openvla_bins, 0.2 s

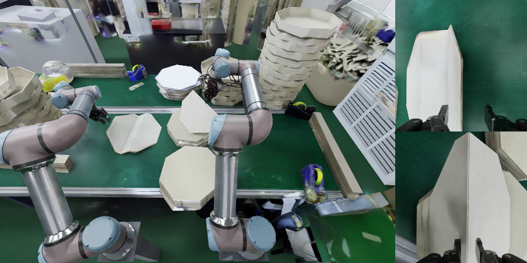R 66 -201 1124, -23 72 65, -81 23 -54, 23. L -609 -70 1147, 52 59 62, -85 26 46, 52. Camera 970, 1 -63 -77

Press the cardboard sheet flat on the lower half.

128 128 128 128 128 128 67 128 128 128 128 128 128 153
